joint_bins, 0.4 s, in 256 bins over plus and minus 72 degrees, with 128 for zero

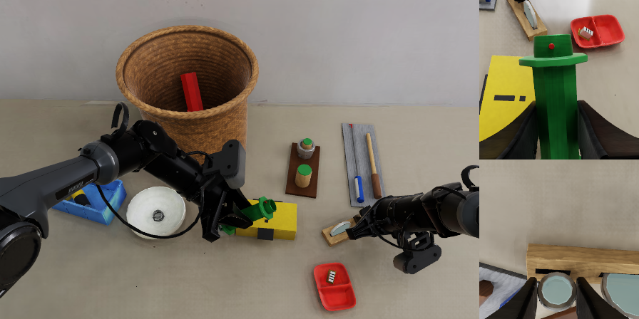R joints -2 113 -51 57 20 94, 394 -268 35, 45 24 -86, -48 88 0, 27. L joints -25 120 -86 -53 57 96, 347 -30 118, -9 -71 -70, -99 2 11, 26. Camera -15 -27 723, 63 1 -78, 2 -100 0

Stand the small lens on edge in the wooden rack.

127 130 127 128 129 128 59 128 128 128 128 128 128 0
